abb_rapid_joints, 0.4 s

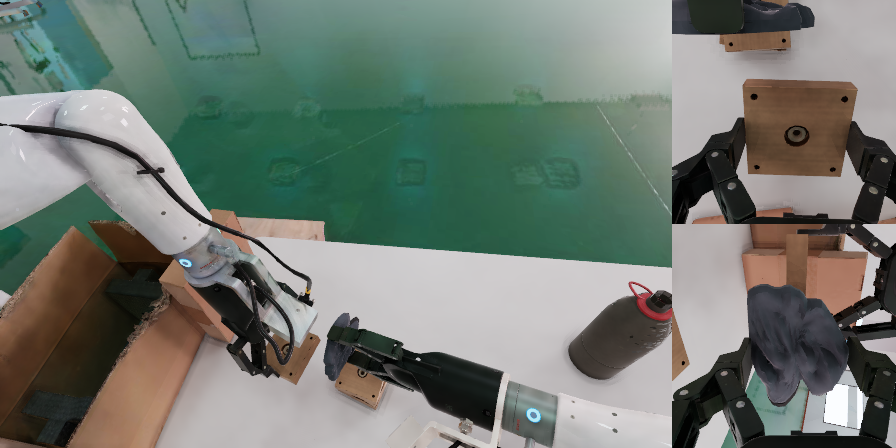R joints 57 -68 -46 49 -51 -58 -112, 412 138 172, 21 95 -24, 4 23 97, 73. L joints -117 51 100 -65 73 79 -8, 392 224 155, -5 -21 -98, -97 23 0, 79. Camera 215 31 712, 61 24 -75, 24 -96 -12
T_ROB_R: MoveAbsJ [57.3,-68.2,-45.5,48.7,-51.0,-58.0,-112.2], vmax, fine, tool0;
T_ROB_R: g_MoveTo 73.5;
T_ROB_L: MoveAbsJ [-116.7,50.7,100.1,-65.3,72.5,78.6,-8.5], vmax, fine, tool0;
T_ROB_L: g_MoveTo 78.8;

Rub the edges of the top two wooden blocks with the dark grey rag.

T_ROB_R: MoveAbsJ [57.1,-69.0,-44.9,47.6,-50.4,-58.7,-113.2], vmax, fine, tool0;
T_ROB_R: g_MoveTo 32.8;
T_ROB_L: MoveAbsJ [-116.9,50.4,100.0,-64.6,72.0,79.2,-8.3], vmax, fine, tool0;
T_ROB_L: g_MoveTo 38.0;
